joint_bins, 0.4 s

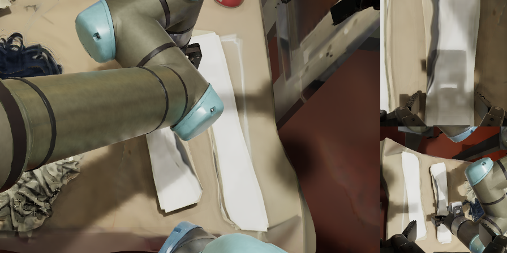R joints 56 -107 94 -66 -74 -36, 372 -302 388, 0 35 -94, 0 94 35, 88. L joints 33 -57 94 -130 -91 -63, 463 -176 22, 0 -4 -100, -12 99 -4, 81. Camera 3 2 858, 39 -25 -89, -10 -97 23

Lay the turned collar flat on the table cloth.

128 128 128 128 128 128 255 127 129 125 134 130 128 206
